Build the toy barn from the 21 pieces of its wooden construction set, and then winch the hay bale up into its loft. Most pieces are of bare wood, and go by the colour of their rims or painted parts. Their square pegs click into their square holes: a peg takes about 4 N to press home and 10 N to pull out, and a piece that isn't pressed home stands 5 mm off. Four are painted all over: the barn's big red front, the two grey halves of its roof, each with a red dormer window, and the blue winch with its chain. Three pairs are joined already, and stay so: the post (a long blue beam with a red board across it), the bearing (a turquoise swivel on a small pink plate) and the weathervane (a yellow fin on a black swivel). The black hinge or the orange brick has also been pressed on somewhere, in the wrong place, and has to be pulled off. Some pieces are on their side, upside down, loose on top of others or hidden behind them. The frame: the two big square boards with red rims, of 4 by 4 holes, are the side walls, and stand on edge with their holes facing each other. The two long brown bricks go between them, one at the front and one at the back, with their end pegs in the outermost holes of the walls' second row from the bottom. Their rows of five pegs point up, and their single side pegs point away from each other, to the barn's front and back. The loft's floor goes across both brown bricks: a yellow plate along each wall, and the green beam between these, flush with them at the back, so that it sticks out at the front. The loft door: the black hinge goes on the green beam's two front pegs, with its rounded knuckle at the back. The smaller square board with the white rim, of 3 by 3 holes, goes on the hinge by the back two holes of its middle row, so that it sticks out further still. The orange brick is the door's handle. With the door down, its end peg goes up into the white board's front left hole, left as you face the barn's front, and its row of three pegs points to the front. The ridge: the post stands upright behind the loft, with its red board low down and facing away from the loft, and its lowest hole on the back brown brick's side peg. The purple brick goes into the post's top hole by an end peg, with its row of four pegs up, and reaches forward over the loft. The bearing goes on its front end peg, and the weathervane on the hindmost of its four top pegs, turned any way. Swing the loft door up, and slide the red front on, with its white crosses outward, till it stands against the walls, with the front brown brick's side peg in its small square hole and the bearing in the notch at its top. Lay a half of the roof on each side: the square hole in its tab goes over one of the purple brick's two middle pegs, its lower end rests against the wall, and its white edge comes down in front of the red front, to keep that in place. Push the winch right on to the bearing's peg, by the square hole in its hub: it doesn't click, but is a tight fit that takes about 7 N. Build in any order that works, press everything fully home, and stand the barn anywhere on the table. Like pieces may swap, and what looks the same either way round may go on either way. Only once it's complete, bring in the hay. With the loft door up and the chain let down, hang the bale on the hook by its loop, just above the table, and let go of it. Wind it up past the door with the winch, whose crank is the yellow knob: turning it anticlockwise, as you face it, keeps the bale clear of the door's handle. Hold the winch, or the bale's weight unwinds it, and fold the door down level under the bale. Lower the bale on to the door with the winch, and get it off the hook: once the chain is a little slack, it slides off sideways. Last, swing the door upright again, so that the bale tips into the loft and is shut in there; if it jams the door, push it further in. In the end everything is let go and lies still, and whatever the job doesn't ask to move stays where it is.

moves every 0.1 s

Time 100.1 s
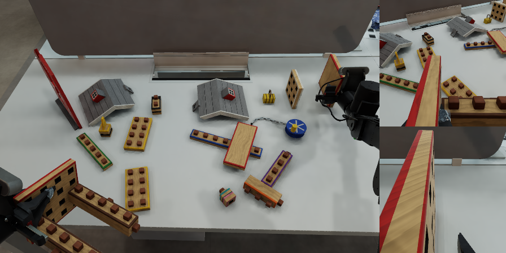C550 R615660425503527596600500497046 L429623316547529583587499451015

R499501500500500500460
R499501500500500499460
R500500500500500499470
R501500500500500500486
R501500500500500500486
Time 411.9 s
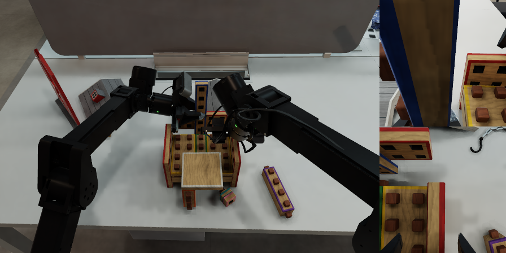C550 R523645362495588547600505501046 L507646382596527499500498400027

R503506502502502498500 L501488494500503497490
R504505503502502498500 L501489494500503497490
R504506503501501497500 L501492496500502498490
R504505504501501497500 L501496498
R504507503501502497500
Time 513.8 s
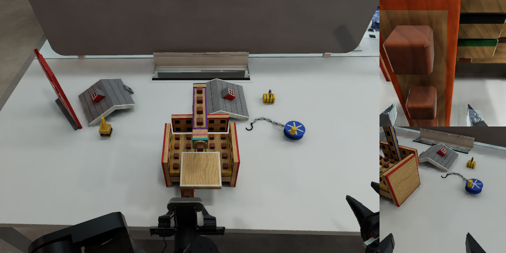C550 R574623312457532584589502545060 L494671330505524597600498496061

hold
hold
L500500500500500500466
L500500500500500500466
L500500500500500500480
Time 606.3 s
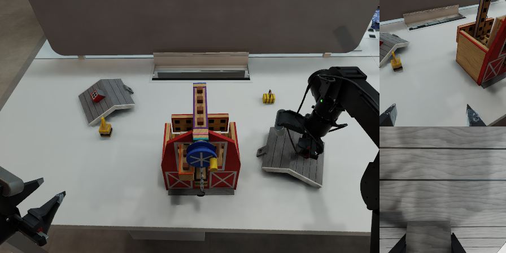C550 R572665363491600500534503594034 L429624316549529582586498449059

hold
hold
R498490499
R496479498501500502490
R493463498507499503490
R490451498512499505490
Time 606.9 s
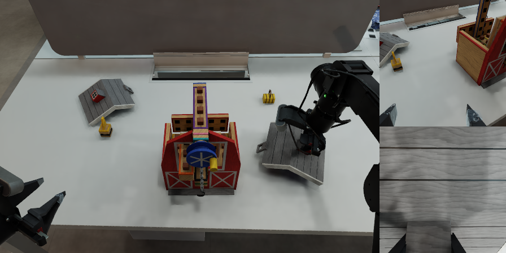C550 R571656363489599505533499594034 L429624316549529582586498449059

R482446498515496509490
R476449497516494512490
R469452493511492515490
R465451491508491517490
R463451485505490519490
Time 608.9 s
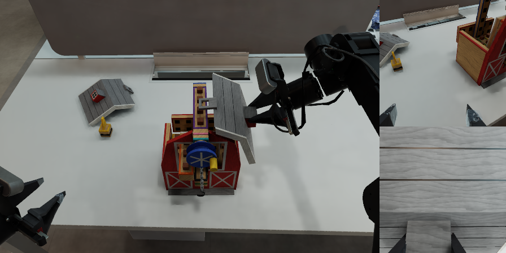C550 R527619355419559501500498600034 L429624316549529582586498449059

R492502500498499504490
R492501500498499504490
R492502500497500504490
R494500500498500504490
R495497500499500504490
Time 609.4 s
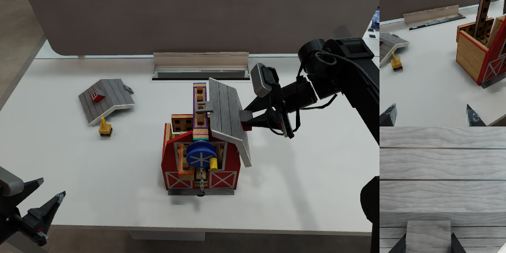C550 R525621356419558500500501600034 L429624316549529582586498449059

R496495500500499504490
R496494500500499504490
R497494499499499504490
R497495499499500504490
R498497499
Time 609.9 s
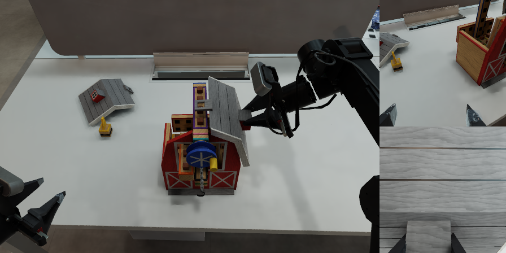C550 R524621356417556499500502600034 L429624316549529582586498449059

R499498500
R499496500
R500496500
R500498500
hold
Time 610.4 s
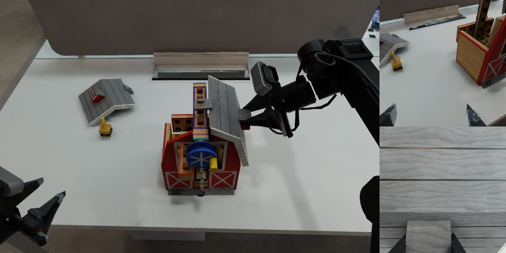C550 R524620356417555499500502600034 L429624316549529582586498449059

hold
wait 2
R500503502
R499505504
R499506505500499499490
R499508506
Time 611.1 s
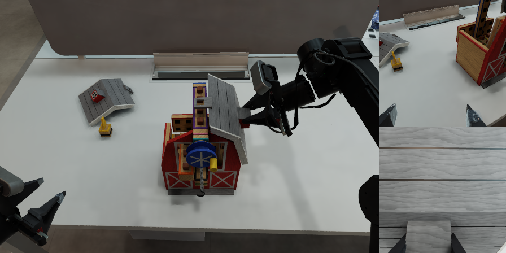C550 R524621357417555500500501600034 L429624316549529582586498449059

R499509504
R500506501
R500504501
R500504500
R500504500
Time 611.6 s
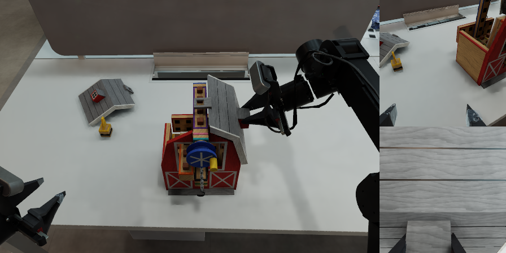C550 R524621358417555499500502600034 L429624316549529582586498449059

R500504500
R500504500
R500503500
hold
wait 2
R500505501
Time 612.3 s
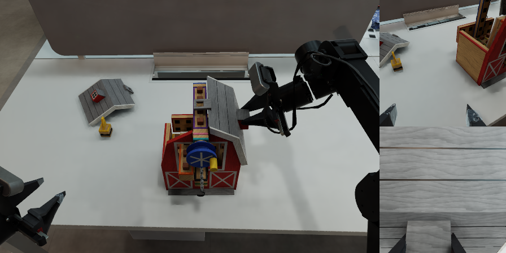C550 R524622357417555499500502600034 L429624316549529582586498449059

R500508501
R500508503
R500506504
R499503503
R498503501
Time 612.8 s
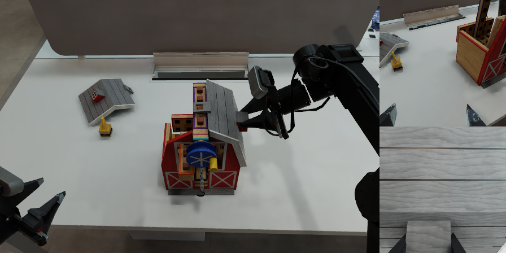C550 R523625358416555498499502600034 L429624316549529582586498449059

R499503499
R500503498
R502503498
R503503498
R504503499
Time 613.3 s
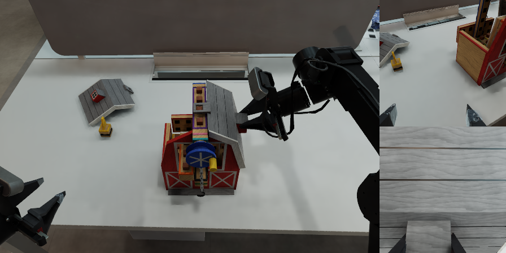C550 R523626357416554498500503600034 L429624316549529582586498449059

R504503501
R503501502
R502500503
R501501501
R499503500
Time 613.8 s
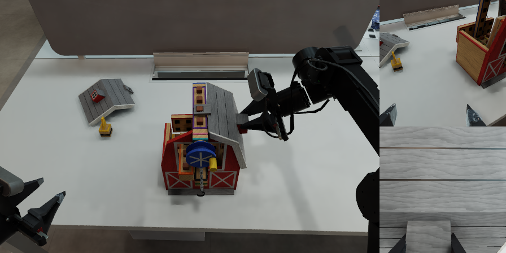C550 R524627358417555498499503600034 L429624316549529582586498449059

R500503500
R501502501
R501502500
hold
hold
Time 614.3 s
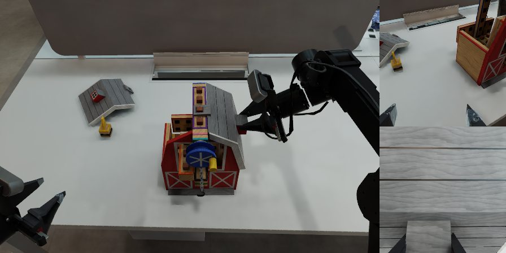C550 R523627358416554498499502600034 L429624316549529582586498449059

hold
hold
R502501500
R502501500
R501501500
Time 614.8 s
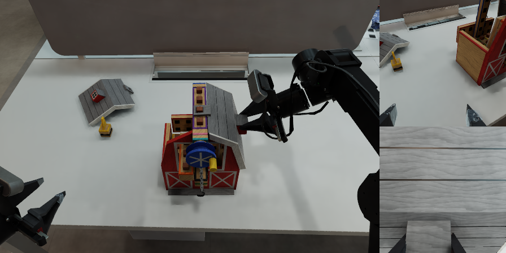C550 R523627358416555499499501600034 L429624316549529582586498449059

hold
R501502500
R501502500
hold
R501502501
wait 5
R500502499499500500527 L501500500
R500502499499500500527
R508493498499501502522 L496498509496498500500
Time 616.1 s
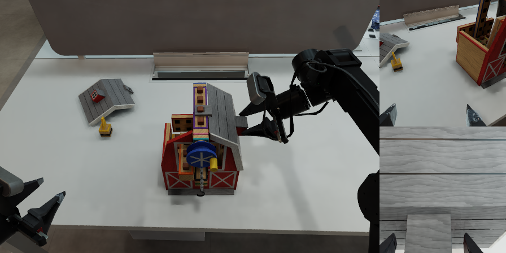C550 R525629357419559499500502600058 L429624317549529582586497449059

R515482497500502505500 L491496517492496499500
R524475496501504506500 L487496524489495499500
R527469495502506507500 L487499527488494499500
R520470495502506507500 L489501524489495499500
R519471492502508507500 L490503525490495499500
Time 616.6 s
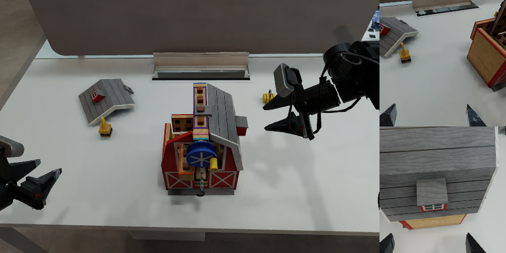C550 R538622356420559507510502599060 L424623328544542579589488456059

R521471489502510508500 L490505529489494500500
R521470490503511508500 L490506529489494500500
R521472488503512509500 L491508531489494501500
R521475485503513509500 L493511533489494501500
R517475486504512509500 L493511529490494502500
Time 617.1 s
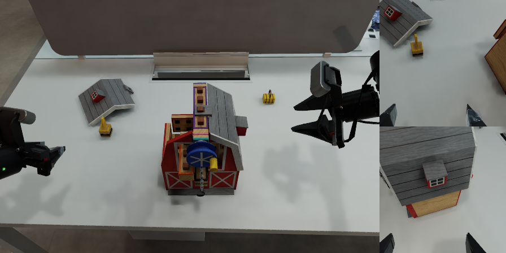C550 R551614349422557525531501595060 L420627344537556574593483466059

R515477485505511509500 L495512528491494502500
R516480482505512509500 L496514530491494503500
R514481483504511508500 L497514528491495503500
R513483481505511508500 L498516527492495503500
R513487478505511509500 L500518529492494503500
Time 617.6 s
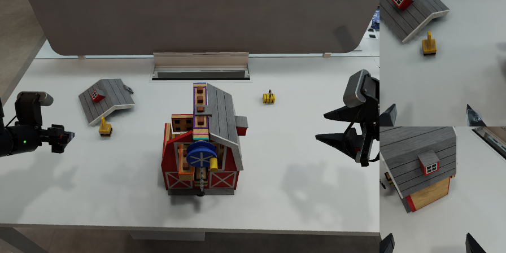C550 R561611339428554544552500586060 L419635358530568567595483476059

R510487480506510509500 L501517526492495503500
R509490480506510508500 L502517525493495504500
R509493478506510508500 L503520526493495505500
R507494480506509508500 L503520523494495504500
R505497480507509508500 L504521522494495504500
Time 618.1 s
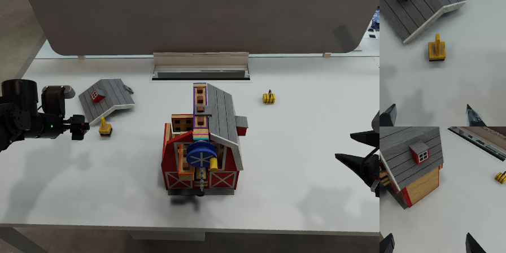C550 R569612328437549561569500572060 L421645371521577560598486483059

R505500478507510508500 L506522524494495505500
R504499481507508507500 L505521521494495505500
R502502482507508507500 L507522518495495505500
R501505483507507507500 L506520517496496505500
R500504485507506506500 L504519516497496505500
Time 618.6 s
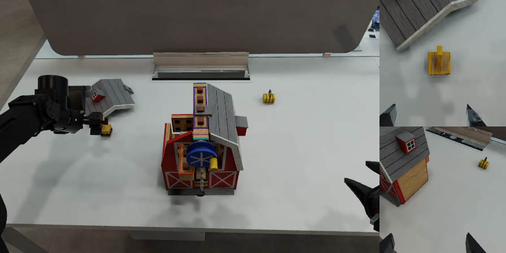C550 R573618318449543575583500556060 L424656381512583554599493490059

R499501489507504505500 L503513512498497504500
R498500492507502504500 L502509509499497503500
R497500494506501504500 L502507508
R497499495506500504500 L501507507
R496498496506499504500 L501505506500499502500
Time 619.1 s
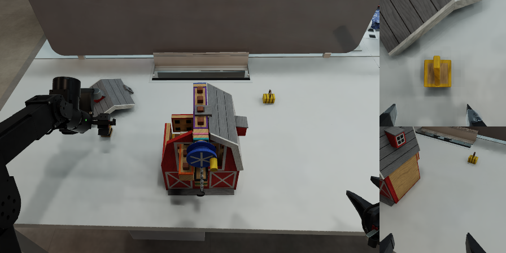C550 R575623314456539581588500547060 L425662384508585552600495492059

R496497496505499504500 L501503505
R495496496505499503500 L502503505
R495497496505499503500 L501504505500499501500
R496498496505499503500 L501503505500498502500
R496496498505498503500 L500501503
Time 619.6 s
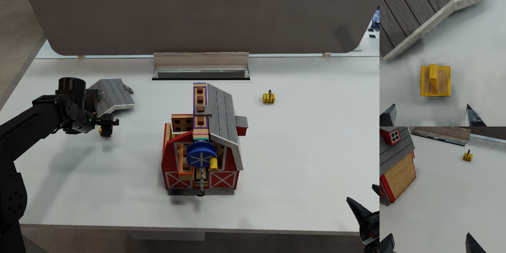C550 R576625311460537584591501542060 L426665386506585552600497493059

R495493500505496502500
R494491501504495502500 L500498501
R493491500504495502500 L500498501
R493491500504495502500 L499498501
R493491500504495502500 L499498501
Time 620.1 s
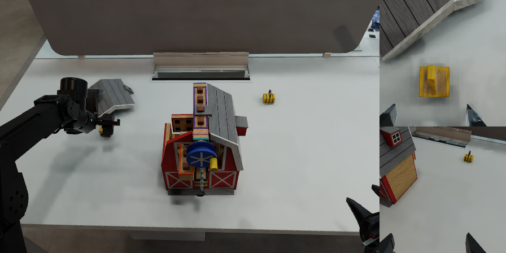C550 R575625311459535584590502544060 L427665386506585552600497494059

R495492500504496501500 L500498501
R498495501503498500500
R499497501
hold
hold
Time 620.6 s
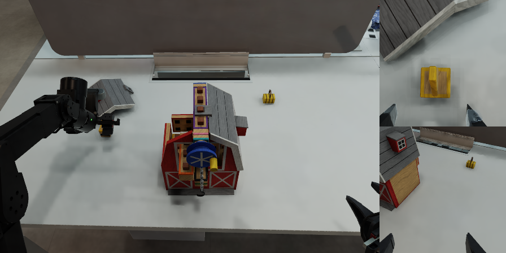C550 R574623312457533584589501546060 L426665386505585552600498494059

hold
L501508505
L501515509
L502519510
L501512505
L501508505
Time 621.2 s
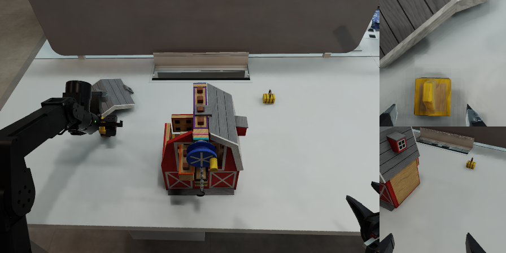C550 R574623312457533584589500546060 L427670389505585552600498494059

L501507506500501500500
L501510505
L501510503
L501508504
L501508504
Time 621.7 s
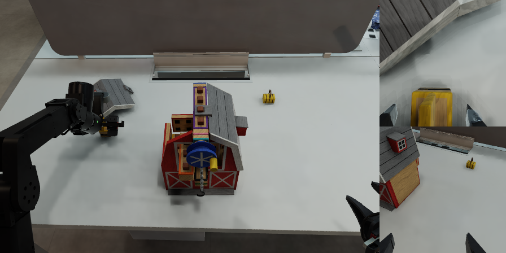C550 R574623312457533584589501546060 L427673392505585552600498494059

L501508504
L501507502
L501504501
L501502500
L501502500
L501502500
L501502500
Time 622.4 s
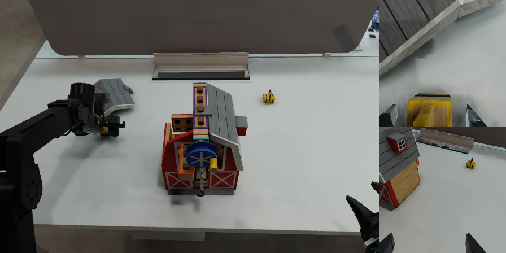C550 R574623312457533584589501546060 L427675393505585552600498494059

hold
L500501500500500500460
L500500500500500500460
L500501500500500500460
L500501499500500500470
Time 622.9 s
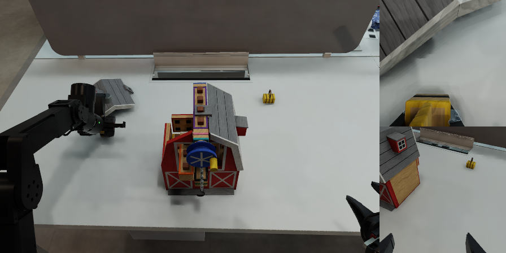C550 R574623312457533584589501546060 L427675393505585552600498494031

L500500499500500500470
L500500499500500500470
hold
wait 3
L496489498
L491477497
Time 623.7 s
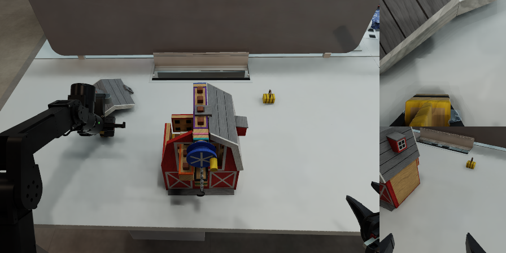C550 R574623312457533584589501546060 L427674392505586551600498493031

L482474491
L471475488
L470484486
L471494482499499500490
L474498481
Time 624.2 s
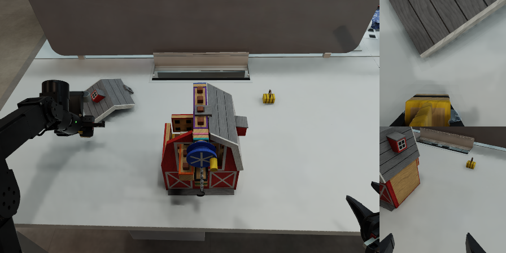C550 R574623312457533584589501546060 L414667385504586551600498495031

L477498484
L480497489
L489496496
L494500498
L495503497
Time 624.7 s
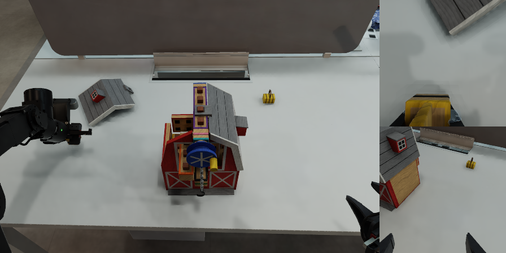C550 R574623312457533584589501546060 L407669380504586551600498495031

L495504496
L494502498
L494500499
L496500499
L496500499502500499490
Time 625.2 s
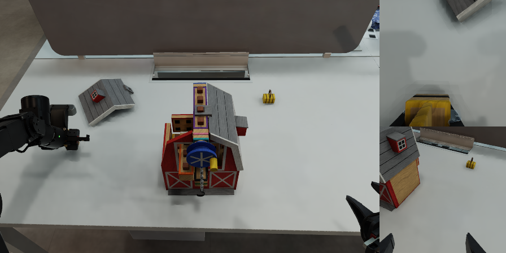C550 R574623312457533584589501546060 L404672378504586551600498495031

L496500499
L497499500
L498497501
L500496502
L500495503
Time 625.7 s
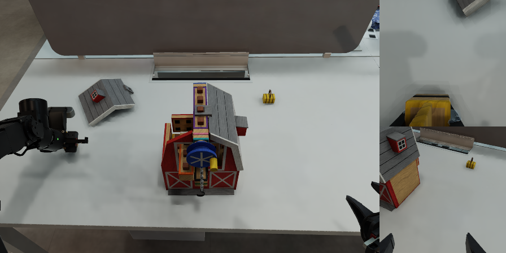C550 R574623312457533584589501546060 L403673377504586551600498495031

L500495502
L500496502
L500496502
L500496502
L500497502
L500498502
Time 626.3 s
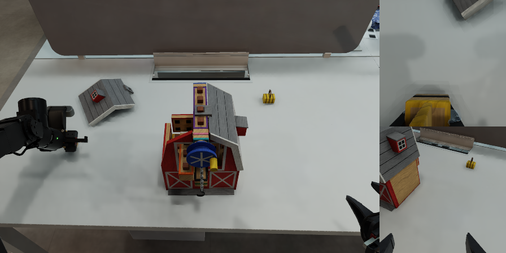C550 R574623312457533584589501546060 L404672378505585552600497495031

hold
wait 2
L500503500
L500506500
L500509500499499500490
L500512499
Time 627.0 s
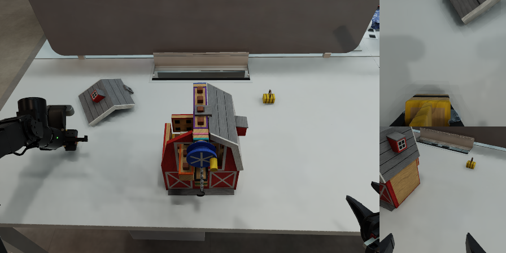C550 R574623312457533584589501546060 L403672379505585553600497495031

L500512498
L501509498
L500507498
L500507498
L501507498
L501507497
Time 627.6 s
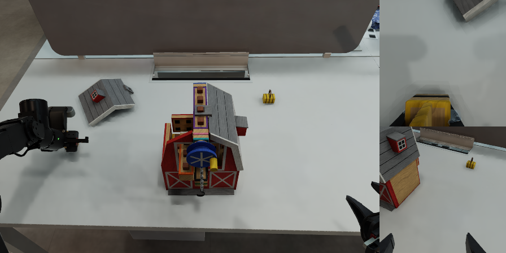C550 R574623312457533584589501546060 L403674378505585552600497495031

L500505498
L499502499
hold
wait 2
L500500500500500500514
L500500500500500500513
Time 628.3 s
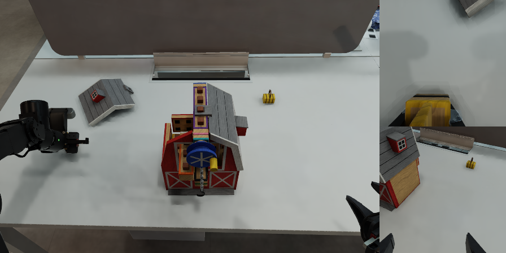C550 R574623312457533584589501546060 L403675378505585552600497496037

L500488495500500500510
L499477490
L499465503503499501500
L498461518505498502500
L499471529506497502500
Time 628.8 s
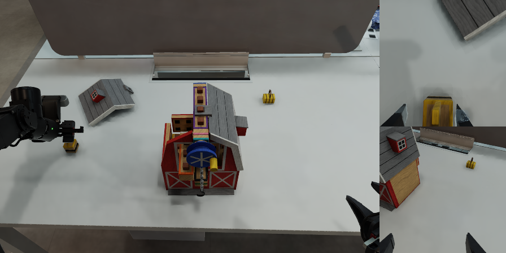C550 R574623312457533584589501546060 L402662382502582557600499498042

L501485533505497501500
L502495533503498500500
L501497520
L502494522504498501500
L503493529505497501500
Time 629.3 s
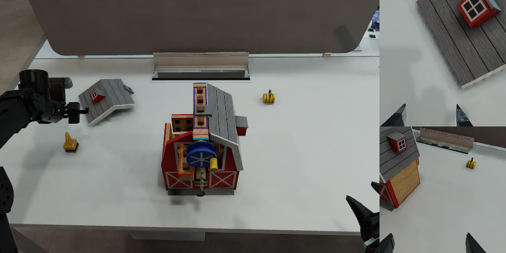C550 R574623312457533584589501546060 L403658396499579562600501501042

L502492536506497501500
L503494523504498500500
L504495522504498500500
L506494530506498500500
L507493536508497501500
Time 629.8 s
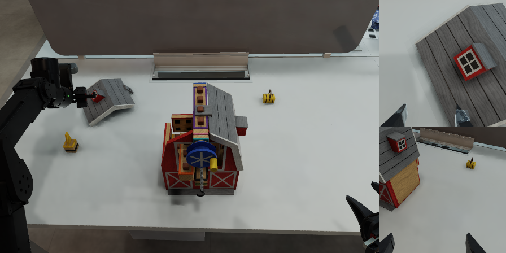C550 R574623312457533584589501546060 L405656412496572569600501504042

L505495522505498500500
L509495522506498500500
L510493527507497499500
L509495527508496499500
L508497521506497500500
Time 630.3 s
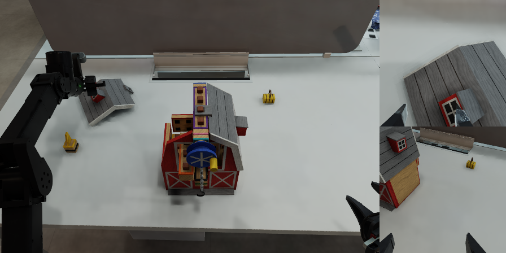C550 R574623312457533584589501546060 L410654424494565576600500508042

L505496513504499500500
L504498510503499500500
L506500510504498499500
L505503509504498499500
L504501509504498500500
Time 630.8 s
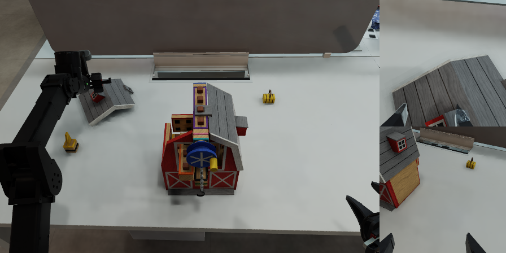C550 R574623312457533584589501546060 L412655429493561579599499510042

L505498509504499500500
L504498509504499500500
L503498509504499500500
L503498508504499500500
L502498506
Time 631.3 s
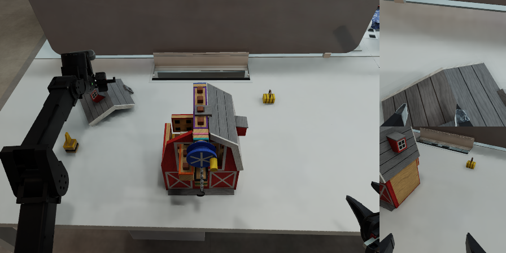C550 R574623312457533584589501546060 L414656432492558581599498511042

L501496504
L500496502
L499497501
L499497500
L499498500
